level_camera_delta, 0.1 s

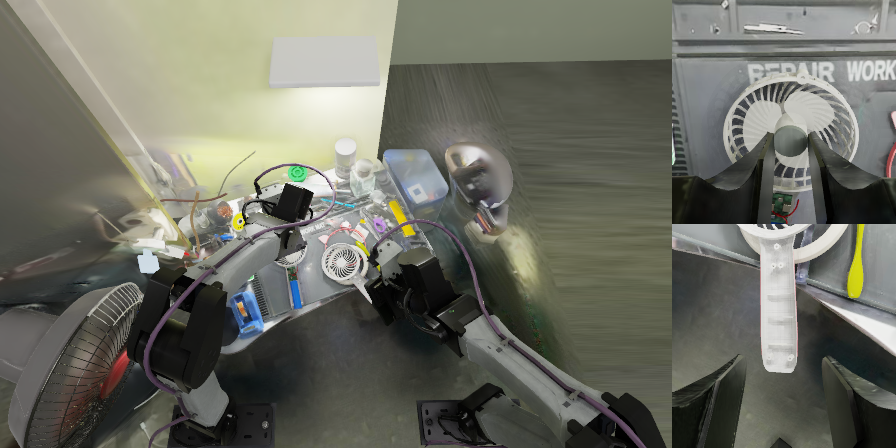R 98 793 254, -46 74 49, 76 6 64, 53. L -127 817 390, -18 85 50, 92 -3 38, 23. Camera 860, -1 88 48, 100 1 0

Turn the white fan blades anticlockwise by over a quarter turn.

R500500500500500500501 L498500492497471496493
